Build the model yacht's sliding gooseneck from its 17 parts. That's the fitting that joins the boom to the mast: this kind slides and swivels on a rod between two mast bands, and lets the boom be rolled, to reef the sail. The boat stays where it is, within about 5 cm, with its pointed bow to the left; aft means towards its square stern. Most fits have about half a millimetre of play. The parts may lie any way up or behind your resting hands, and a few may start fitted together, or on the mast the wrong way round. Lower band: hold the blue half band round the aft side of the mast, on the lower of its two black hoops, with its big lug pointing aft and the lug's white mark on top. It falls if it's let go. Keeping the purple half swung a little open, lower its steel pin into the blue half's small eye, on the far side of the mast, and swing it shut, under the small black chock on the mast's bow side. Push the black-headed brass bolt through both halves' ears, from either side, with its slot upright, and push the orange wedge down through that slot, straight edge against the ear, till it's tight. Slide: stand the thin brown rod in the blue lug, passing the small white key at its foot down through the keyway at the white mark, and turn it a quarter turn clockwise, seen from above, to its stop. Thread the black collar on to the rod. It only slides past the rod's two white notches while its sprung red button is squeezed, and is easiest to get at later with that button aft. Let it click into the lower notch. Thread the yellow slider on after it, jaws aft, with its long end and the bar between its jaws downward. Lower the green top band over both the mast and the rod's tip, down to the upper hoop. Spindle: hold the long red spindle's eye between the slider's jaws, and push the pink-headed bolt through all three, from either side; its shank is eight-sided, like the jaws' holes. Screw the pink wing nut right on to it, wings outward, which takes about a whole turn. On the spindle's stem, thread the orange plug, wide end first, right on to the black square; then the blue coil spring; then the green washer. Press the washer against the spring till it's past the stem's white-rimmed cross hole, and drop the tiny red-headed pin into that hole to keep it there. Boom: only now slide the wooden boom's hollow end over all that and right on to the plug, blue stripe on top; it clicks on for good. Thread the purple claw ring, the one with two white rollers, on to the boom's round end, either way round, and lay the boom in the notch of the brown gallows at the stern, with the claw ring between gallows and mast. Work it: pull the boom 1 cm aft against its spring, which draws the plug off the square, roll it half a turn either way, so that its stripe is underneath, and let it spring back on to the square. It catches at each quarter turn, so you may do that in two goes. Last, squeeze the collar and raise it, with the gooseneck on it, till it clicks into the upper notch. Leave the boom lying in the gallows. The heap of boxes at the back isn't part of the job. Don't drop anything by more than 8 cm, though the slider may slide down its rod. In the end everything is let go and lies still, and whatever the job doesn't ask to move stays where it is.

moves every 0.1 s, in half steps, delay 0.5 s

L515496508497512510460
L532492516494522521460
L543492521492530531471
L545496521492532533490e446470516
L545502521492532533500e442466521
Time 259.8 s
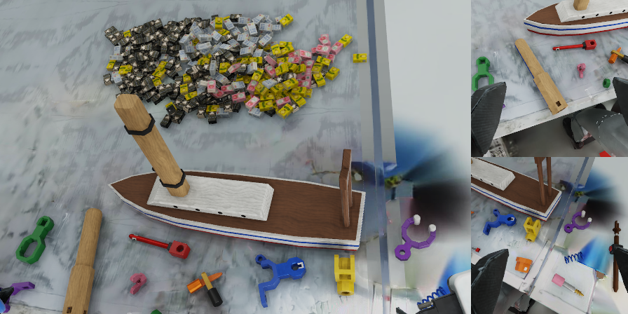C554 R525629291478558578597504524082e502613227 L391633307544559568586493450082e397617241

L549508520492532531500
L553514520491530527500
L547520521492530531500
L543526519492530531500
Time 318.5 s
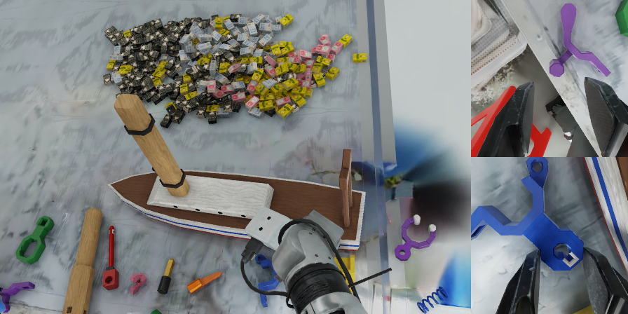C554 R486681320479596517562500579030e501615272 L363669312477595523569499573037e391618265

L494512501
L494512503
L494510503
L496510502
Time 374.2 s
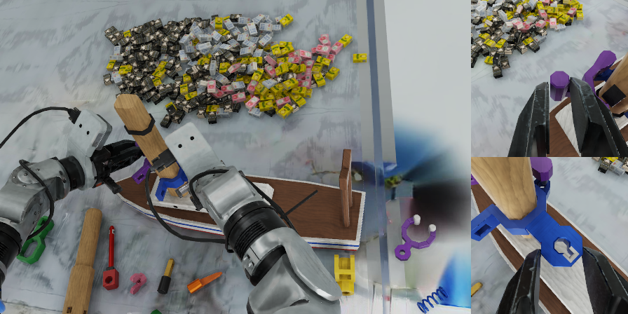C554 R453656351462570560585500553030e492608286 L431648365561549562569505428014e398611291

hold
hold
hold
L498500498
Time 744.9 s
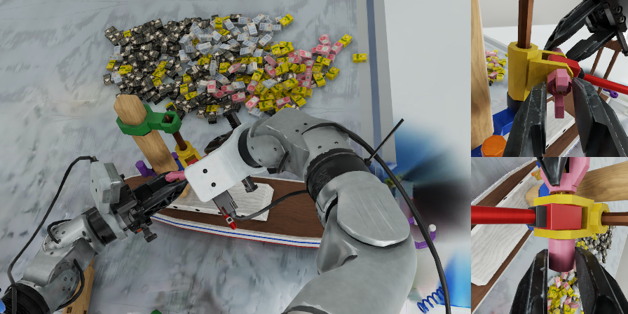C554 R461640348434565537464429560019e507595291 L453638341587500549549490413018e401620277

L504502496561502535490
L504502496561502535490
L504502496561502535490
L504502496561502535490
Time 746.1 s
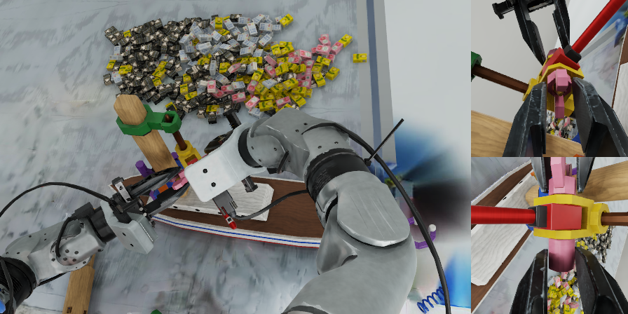C554 R461640348434565538464429560019e507595291 L454638342587501550519592465018e399616285

L504500498561502535490
L504500498561502535490
L504500498561502535490
L500500500500500500490
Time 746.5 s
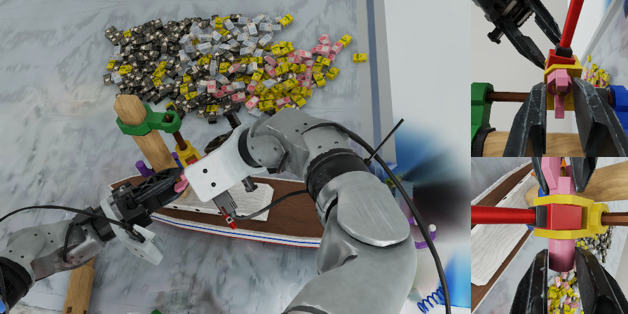C554 R461640348434565538464429560019e507595291 L454638342587501550499600500018e397616283

L500500500500500500490
L500500500494500497490
L500500500506500503490
hold
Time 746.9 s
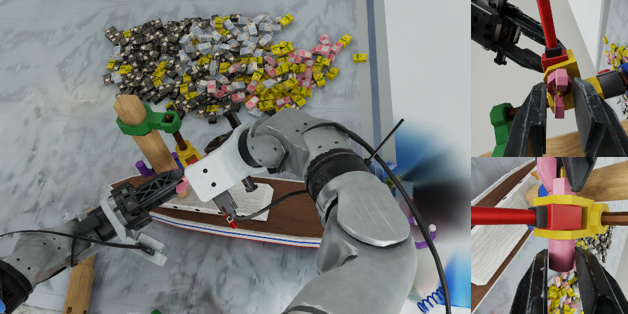C554 R461640348434565538464429560019e507595291 L454638342587501550479592535018e396616282

hold
hold
R502502500500500500519 L500500500500500500514
R506502501500500500519 L500500500500500500513
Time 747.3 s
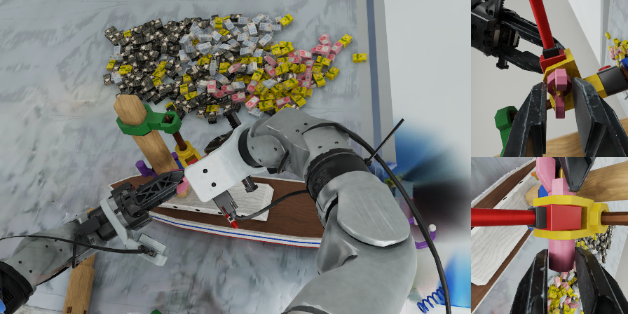C554 R461640348434565538464429560019e507595291 L454638342587501550477590538018e396616282

R510504503500500498516 L500500500500500500511
R519508506
R519508506
R519510506497504494500
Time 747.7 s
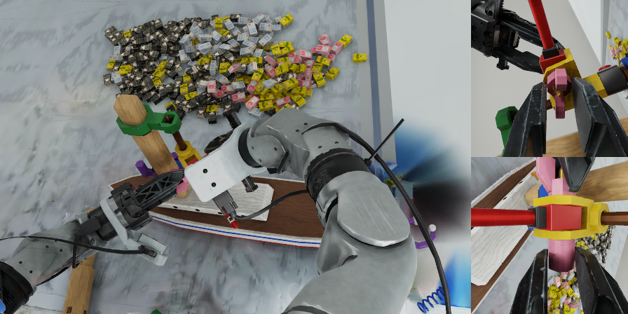C554 R461639348434565537464428560019e507595292 L454638342587501550477589539018e396616282

R519510506497504494500
R519510504497504494500
R521510504499506494500
R519510504499506494500
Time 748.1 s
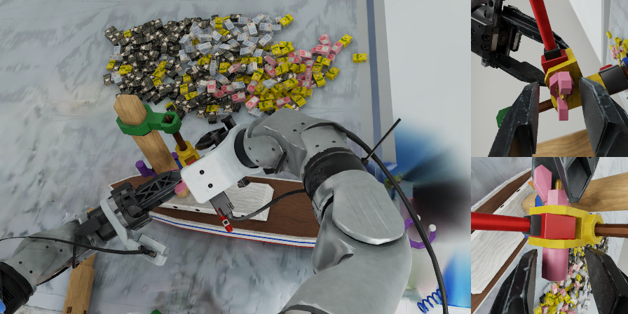C554 R459639348431563536464427559036e506595292 L454638342587500550477589539029e396616282

R519512504499506494500
R523514505497506494500
R523514505497506494500
R523514505497506494500
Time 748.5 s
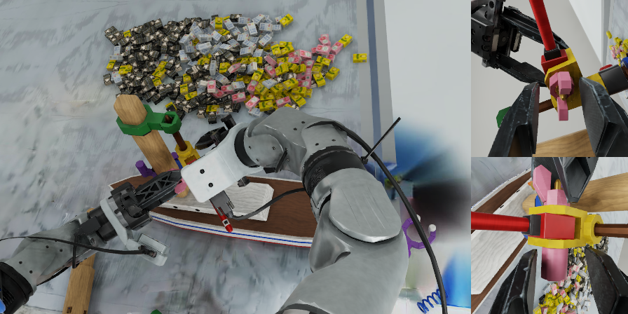C554 R459639348431563535464427558036e506595292 L454638342587500550477589539029e396616282

R523514505497506492500
R523514505497506492500
R523514505497506492500
R523514505497506492500
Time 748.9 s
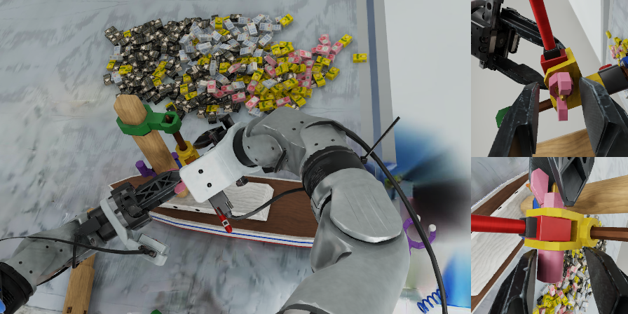C554 R458638348430562535464427558036e506595292 L454638342587501550477589539029e396616282

R523514505497506492500
R523514505497506492500
R523512505497506492500
R525512505497506492500
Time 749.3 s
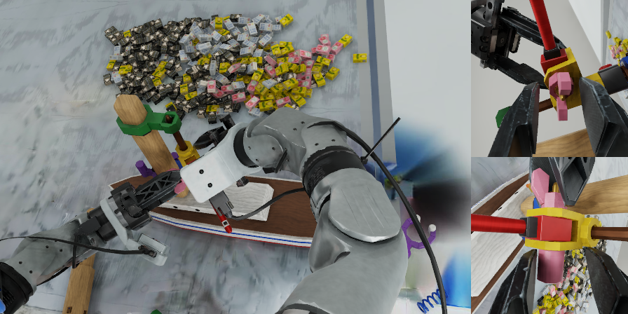C554 R458638348430562535464427558036e506595292 L454638342587501550477589539029e396616282

R523512505497506492500
R523512505497506492500
R523512505497506492500
R523512505497508492500
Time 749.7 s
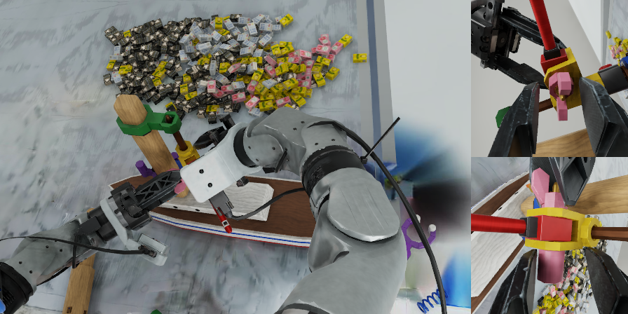C554 R458638348430562535464427558036e506595293 L454638342587501550477589539029e396616282

R523512505497508492500
R521510506499506494500
R521512504497506494500
R523512503497506494500
R523512503497506494500
R521512506499506494500
R540498497499508494500 L480500488
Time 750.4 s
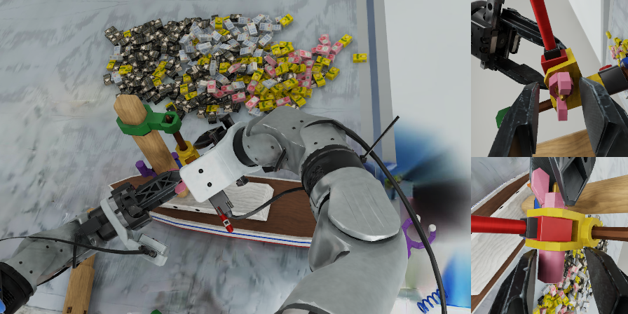C554 R459638348430563535463427558036e506595293 L454638342587501550477589539029e396616282

R559486491499510492500 L461502476
R568484478496518498500 L448498470498500498500
R559488473492524503500 L448492472493498495500
R556502465489534509500 L451490476480496488500
R554508461487542512500 L453490481470492481500
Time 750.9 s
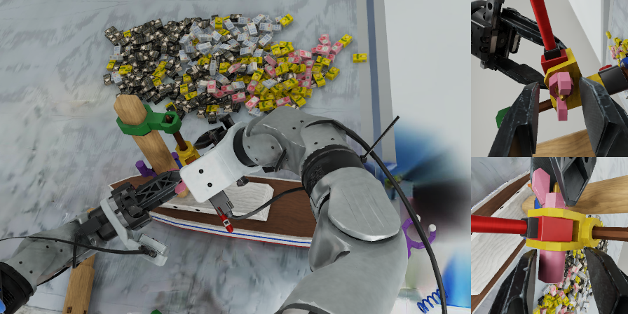C554 R459638347431563535463427558036e507595292 L454638341587501550477589539029e395616281

R549514458486546514500 L460490487463490476500
R548512460486548514500 L462492488461488476500
R544512461488548514500 L467492490459488477500
R543512459485548512500 L469492492459488479500
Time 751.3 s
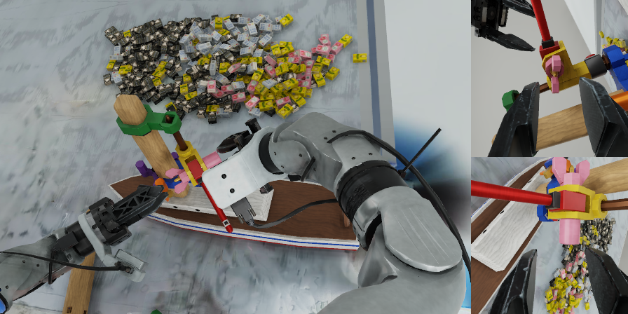C554 R469637342433564539468429563036e516595284 L445639336586502550477591536029e390614276

R539514457485548512500 L471492491459488477500
R539516455485548510500 L471492493461488478500
R539522455485548510500 L471492491459486477500
R541524455485546510500 L469492492459486477500
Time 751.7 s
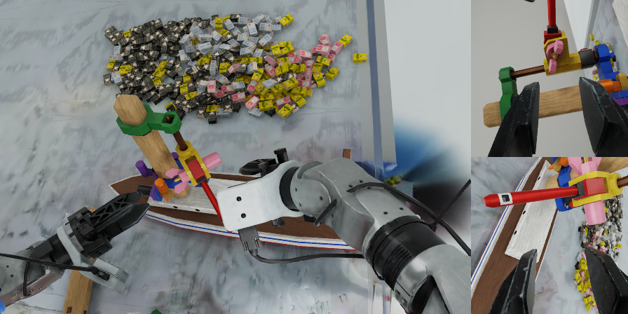C554 R475639334437561548492433574036e524597272 L439638333584504554486598515029e386612272

R543528455485546510500 L477492495474490483500
R547532452483544510500 L486494500489496491500
R547534452483544510500 L494498501
R545536450483544510500 L494502499
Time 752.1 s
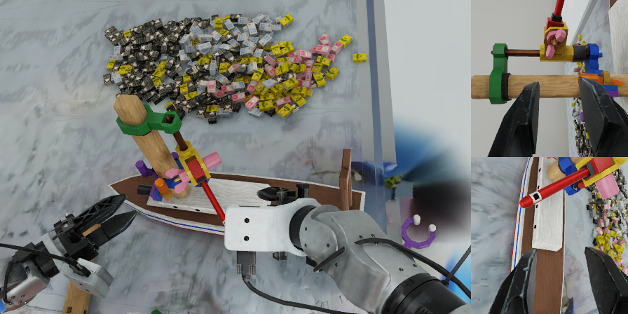C554 R478641325445560558519441578036e527598261 L434637332580507559498600490029e383611269

R543538451481544510500 L492504501
R540538449481542512500 L492504501
R540542447481542512500 L492504501
R538544445481542512500 L492504501
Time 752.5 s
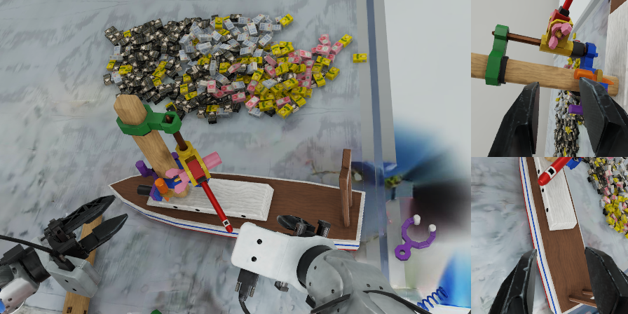C554 R483645318455560566545451575036e527599251 L432636331579509561507597477029e382609267

R536544445481540512500 L492504501
R538548443479540511500 L492502501
R537552441477540511500 L494502499
R535552439477540513500
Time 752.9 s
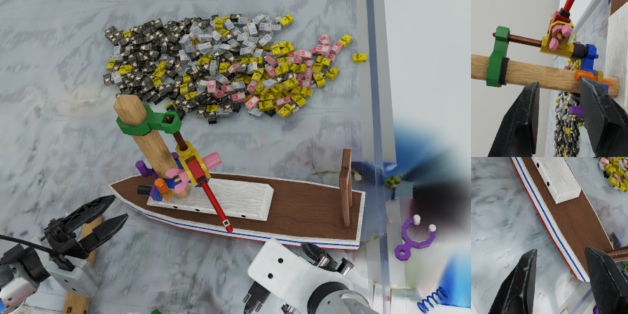C554 R489650311466562571568463564036e526600242 L432636331579509561507597477029e382609267

R537554435475538513500
R536556433475538513500
R526542449481524506500
R522540451483522506500
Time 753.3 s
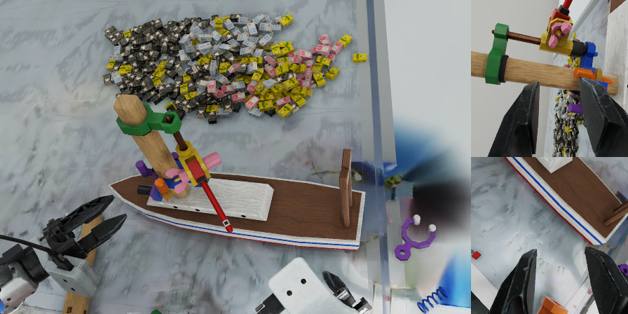C554 R493655304478564573585476547036e522602235 L431636331578509561507597477029e382609267

R520540449481520506500
R520542447481522508500
R515534454482512504500
R513530456484510502500
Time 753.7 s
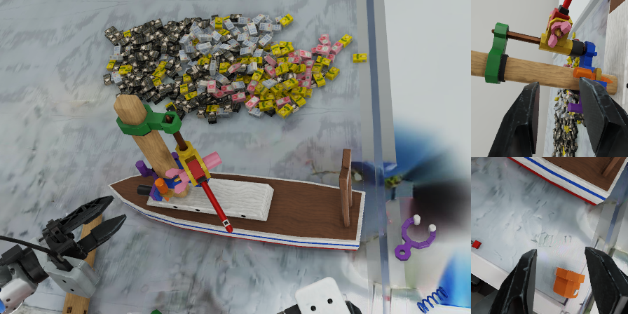C554 R498661298488569571596489527036e518603229 L431636331578509562507597477029e382609267

R511528456484510502500
R511530454484510504500
R511528456484508502500
R509526459486506502500
